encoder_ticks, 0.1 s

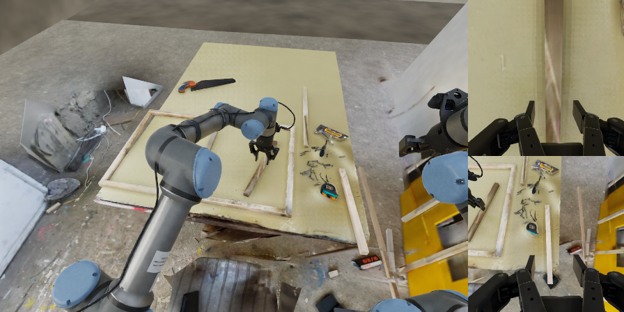R joints -72 -54 -111 -78 83 16, 372 -455 426, 46 1 -89, 0 -100 -2, 53. L joints -115 -145 -54 -75 89 -7, 669 -64 26, -6 0 -100, -31 -95 2, 52. Camera -177 -31 935, 68 8 -72, 12 -99 0
1227,1429,781,1165,2990,2225,53,744,404,1435,1197,3055,1965,52

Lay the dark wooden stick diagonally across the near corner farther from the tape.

1227,1429,781,1165,2990,2225,52,743,394,1425,1217,3055,1965,52
